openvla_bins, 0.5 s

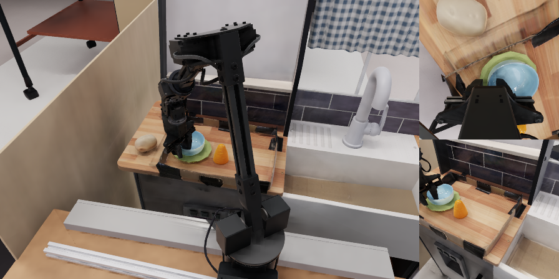R -65 24 776, 4 72 69, 61 -56 56, 21. Camera 544, 0 -77 -64

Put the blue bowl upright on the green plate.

128 99 70 125 130 128 191
